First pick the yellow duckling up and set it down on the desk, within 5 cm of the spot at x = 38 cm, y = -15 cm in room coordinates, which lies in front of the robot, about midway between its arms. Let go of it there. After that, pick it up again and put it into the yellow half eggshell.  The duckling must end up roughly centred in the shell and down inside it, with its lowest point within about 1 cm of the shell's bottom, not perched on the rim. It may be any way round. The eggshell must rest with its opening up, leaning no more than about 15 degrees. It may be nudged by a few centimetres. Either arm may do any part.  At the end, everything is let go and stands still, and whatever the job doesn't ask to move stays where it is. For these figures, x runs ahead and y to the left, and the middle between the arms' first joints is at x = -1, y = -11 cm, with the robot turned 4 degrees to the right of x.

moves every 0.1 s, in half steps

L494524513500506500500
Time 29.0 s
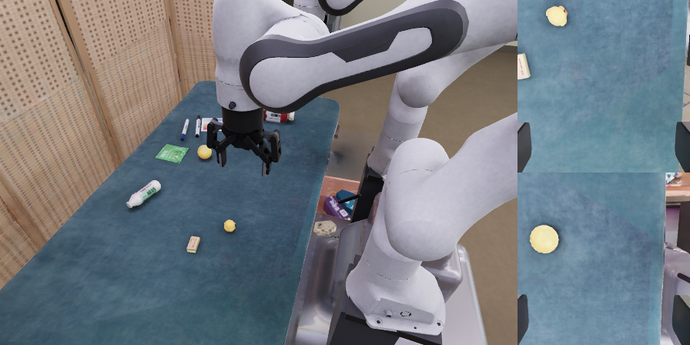C541 R536618499503600501594498467085e645530458 L491615381499600499594501467085e603531341

L488548523500512500500
L482574536500516500494
L480594544499516497494
L481600547499516497500
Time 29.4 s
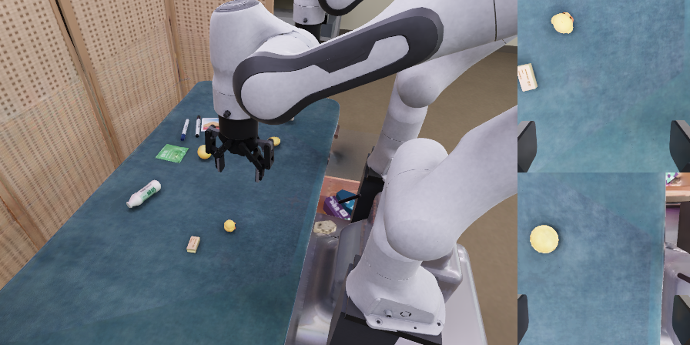C541 R536618499503600501594498467085e645530458 L488623385498600499593502462079e597528342

L481602547499516497500
L481600547501516498500
L482600549502516496500
L488574537502512496500
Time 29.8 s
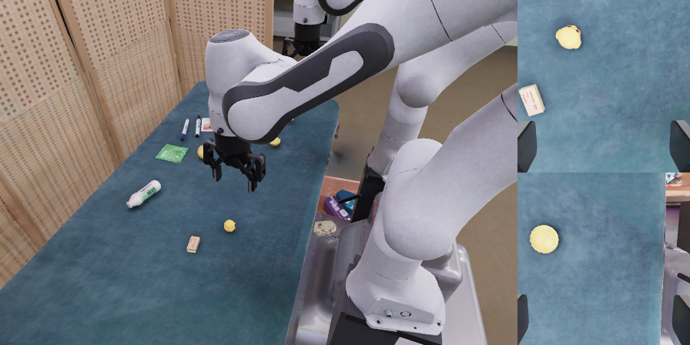C541 R536618499503600501594498467085e645530458 L485636390498600498590501456079e585524346

L488574537502512496493
L487576540503512499493
L483584547503514499500
L489570539503512499500
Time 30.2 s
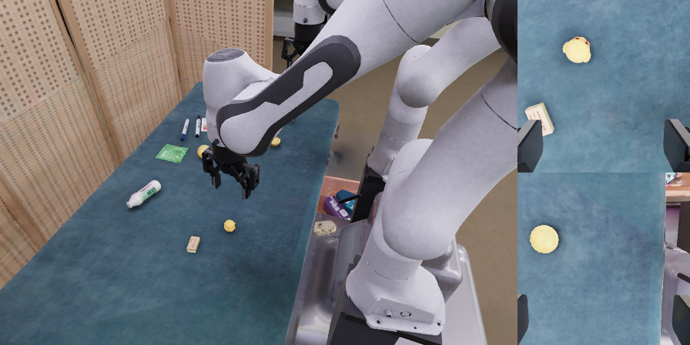C541 R536618499503600501594498467085e645530458 L482646395498600498587501451072e575523351

L489576539502512496500
L487580540502512496500
L480586546502514496500
L483568538502510496500
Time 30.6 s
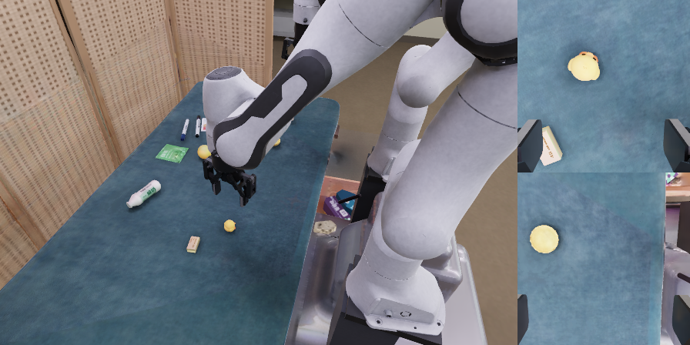C541 R536618499503600501594498467085e645530458 L480656399498600499585501447072e565523356

L485570535502510496494
L485568530501510498494
L488566528503512499500
L490560524501512498500
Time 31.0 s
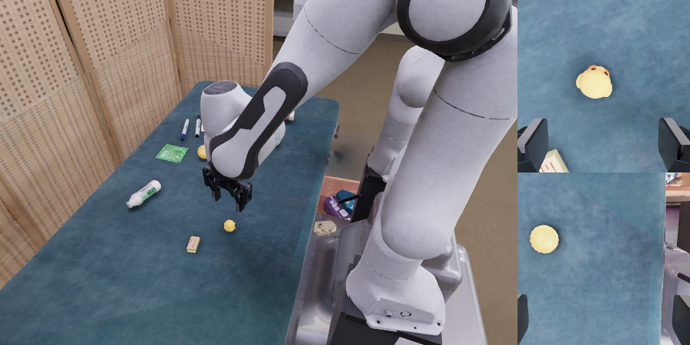C541 R536618499503600501594498467085e645530458 L479665403499600499583500444066e555524361

L493546519501510498500
L495540515501508498500
L494534513500508500500
L496530512502508501500
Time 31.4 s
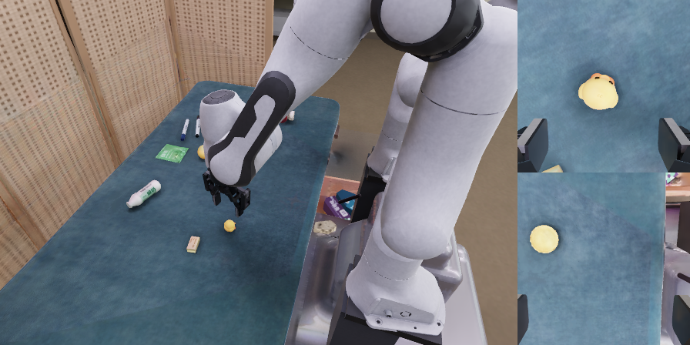C541 R536618499503600501594498467085e645530458 L478670404500600499581500441066e550525364

L497530510500510500500
L498528508500510500500
L498528508500510500500
L498528508500510500500
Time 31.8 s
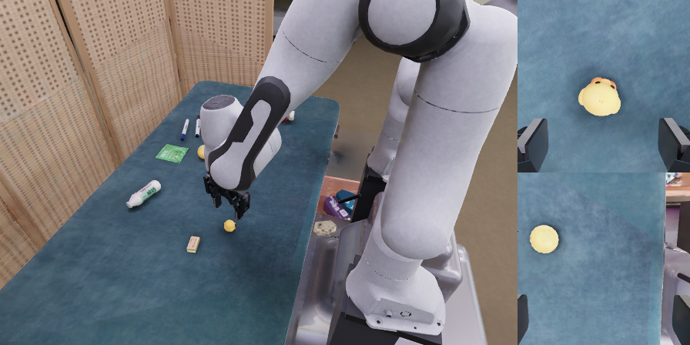C541 R536618499503600501594498467085e645530458 L478673404500600500579500439066e547526365

L498522508500508500500
L498516508
L496510507
L496508507
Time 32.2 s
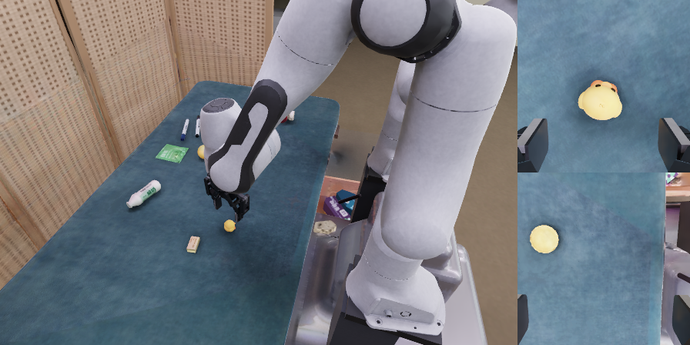C541 R536618499503600501594498467085e645530458 L478674404500600500578500438066e545527366

L497506505
L500506504
L501506503
hold
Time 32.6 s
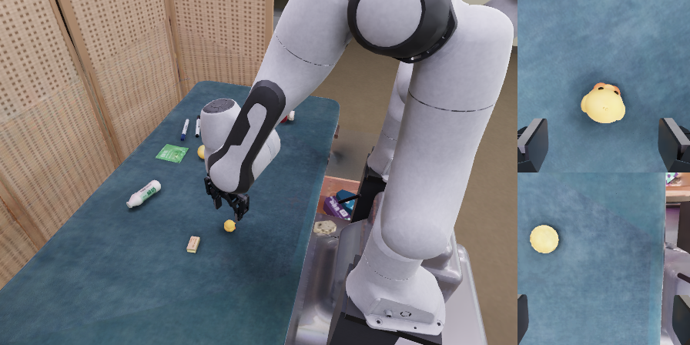C541 R536618499503600501594498467085e645530458 L478675405500600500577500437066e545527366

hold
hold
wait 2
L502516501
L504534502
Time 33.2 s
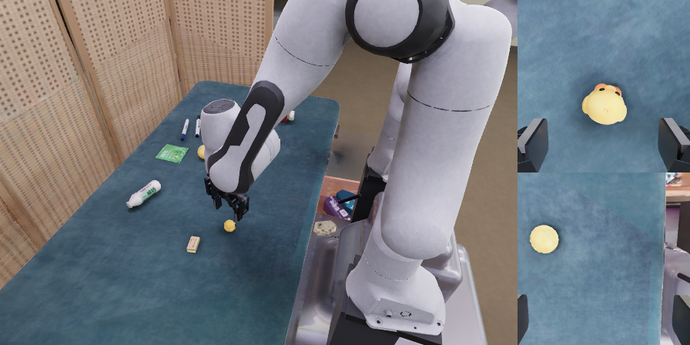C541 R536618499503600501594498467085e645530458 L478676405500600500577500436066e544528367

L504534500
L504540500
L503538499
L500536500
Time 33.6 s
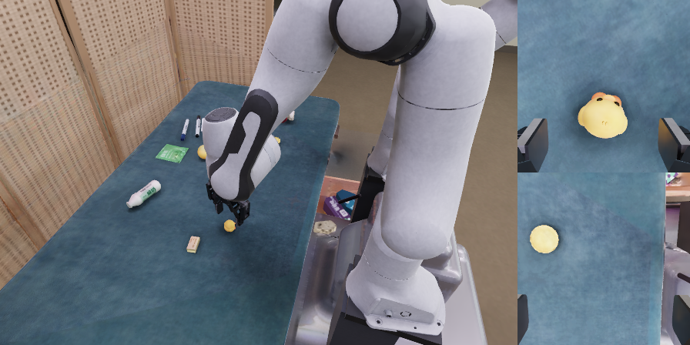C541 R536618499503600501594498467085e645530458 L478681405500600500576500435066e540530369

L500532500
L498528499
L498518499
L496516498
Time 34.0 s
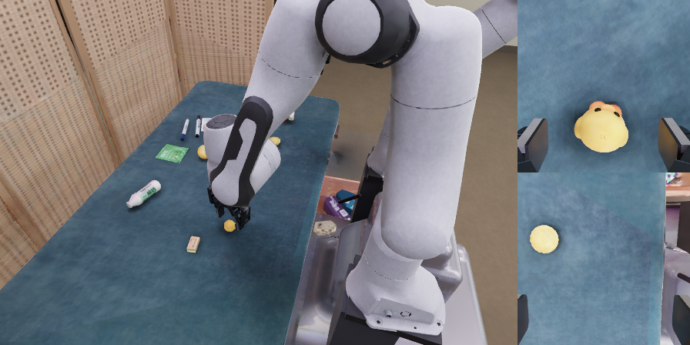C541 R536618499503600501594498467085e645530458 L479685405500600500576500435066e536531370

L496516498
L496518498
L497516496
L497512496
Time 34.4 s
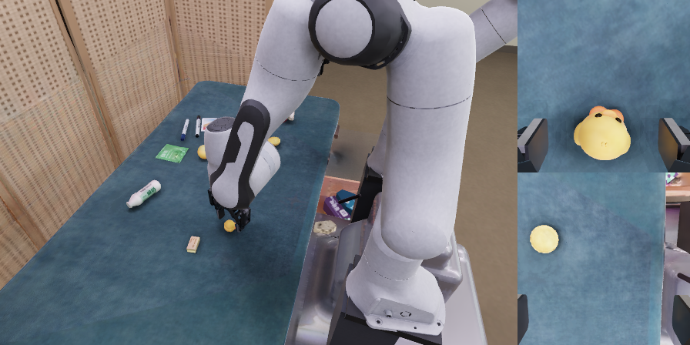C541 R536618499503600501594498467085e645530458 L479687406500600500576500435066e535532371

L496506496
L496502496
L496500496
L497500496
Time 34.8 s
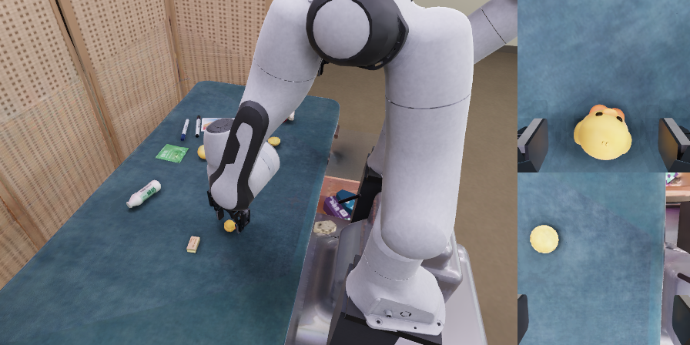C541 R536618499503600501594498467085e645530458 L478688405500600500577500436066e534533371

hold
hold
hold
hold
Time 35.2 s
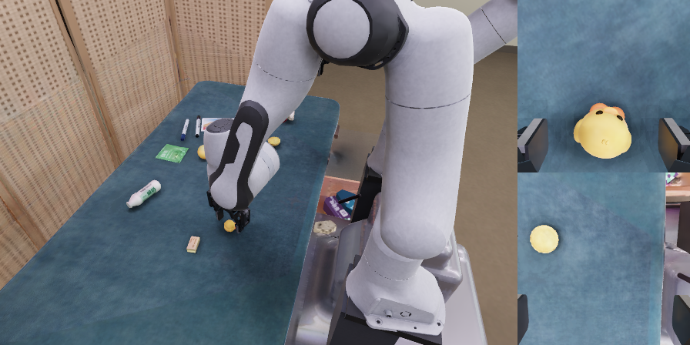C541 R536618499503600501594498467085e645530458 L478688405500600500577500437066e534533372

L500502500500500500460
L500502500500500500460
L500500500500500500460
L500500500500500500460
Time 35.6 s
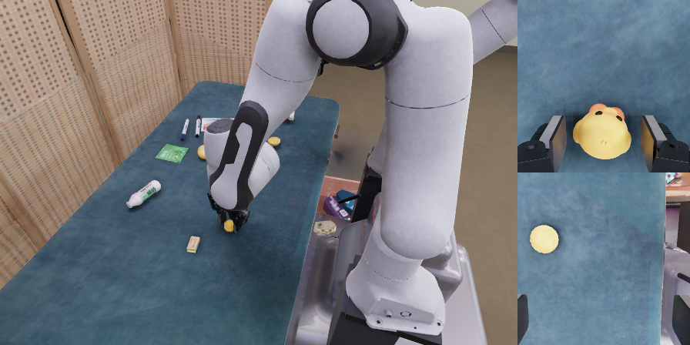C541 R536618499503600501594498467085e645530458 L478688405500600500577500437041e534533372

L500500500500500500460
L500500500500500500464
L500500500500500500472
L500500500500500500472
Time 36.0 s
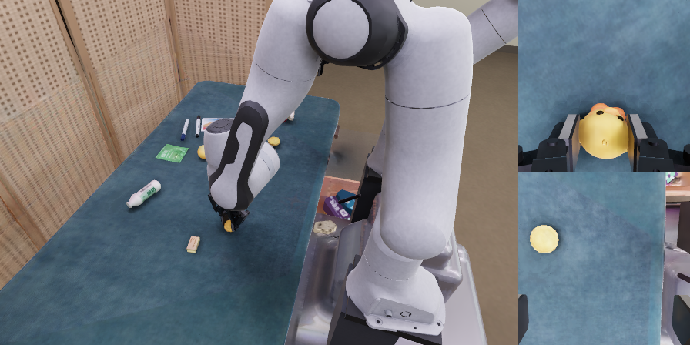C541 R536618499503600501594498467085e645530458 L478688405500600500577500437028e534533371

L500500500500500500472
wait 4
L502480501
L501462503
L510438521
L522418538
L539424560
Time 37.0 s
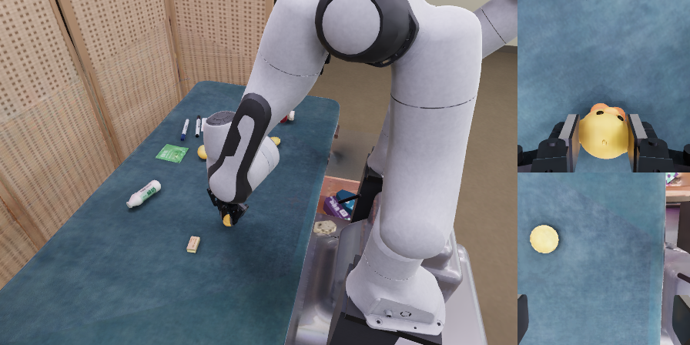C541 R536618499503600501594498467085e645530458 L478683408499600500577501437028e538531371

L551438577
L557458578
L559474579
L556484577
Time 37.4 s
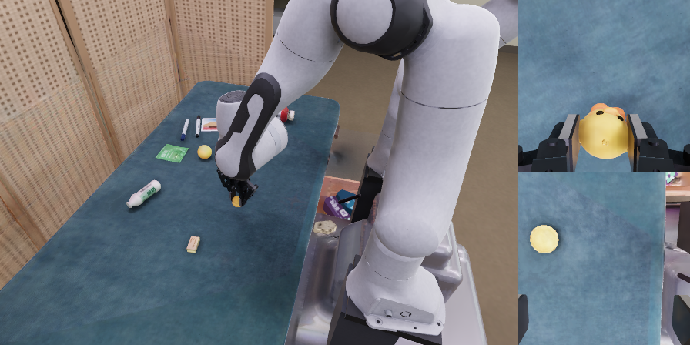C541 R536618499503600501594498467085e645530458 L485677421498600501577502436028e543529372

L551488572
L548490575
L547492577
L545496576
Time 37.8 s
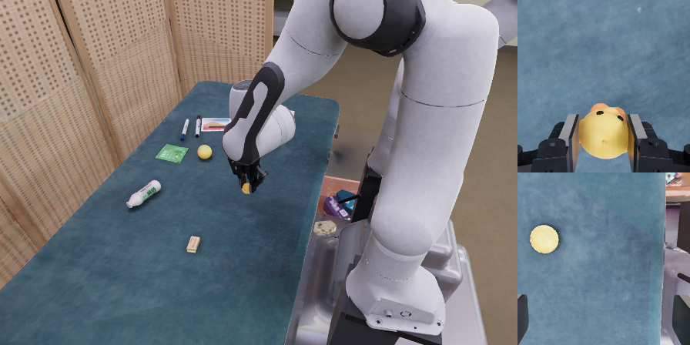C541 R536618499503600501594498467085e645530458 L492676433498600501577502437028e545529375

L546504579
L542512577
L539516571
L529514550
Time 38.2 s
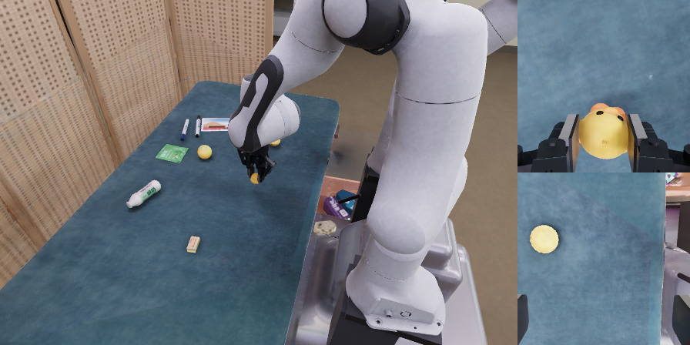C541 R536618499503600501594498467085e645530458 L498677445498600501577502437028e544531379

L521524535
L513530522
L510532516
L508532515
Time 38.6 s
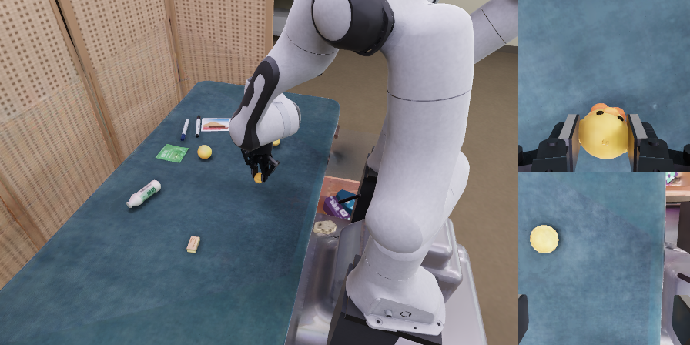C541 R536618499503600501594498467085e645530458 L500681448499600500577500437028e542533383

L505526516
L503522513
L500520509
L497518505
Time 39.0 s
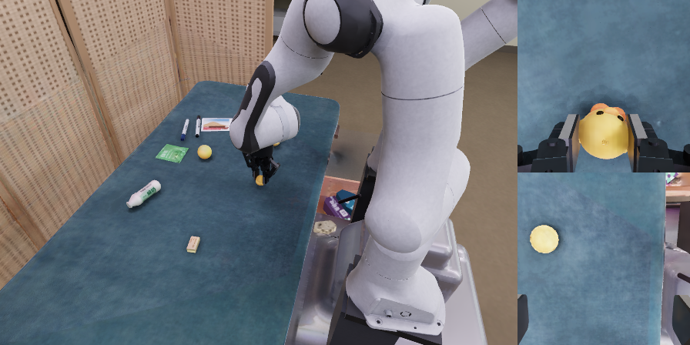C541 R536618499503600501594498467085e645530458 L501685449500600499577500437028e540535386

L498518504
L498516504
L498512504
L498506504
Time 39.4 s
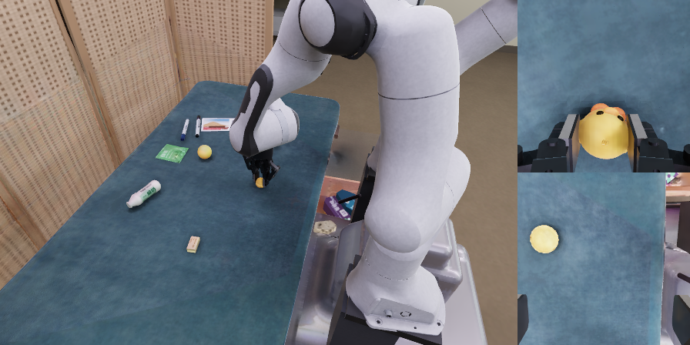C541 R536618499503600501594498467085e645530458 L501687449500600499577500437028e539536387

L496502503
L496498503
L496498503
hold
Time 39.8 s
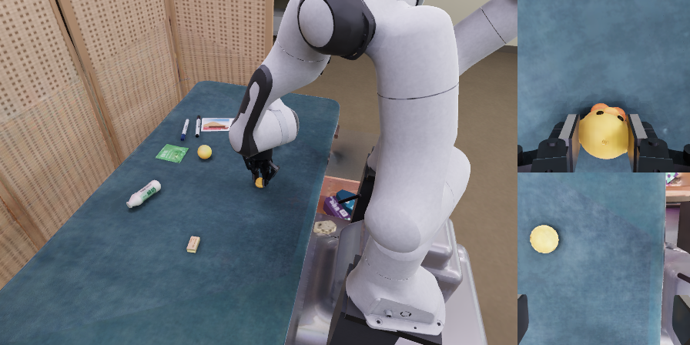C541 R536618499503600501594498467085e645530458 L501687450500600500578500437028e538537387

hold
hold
hold
L501500498500500500535
L501500498500500500535
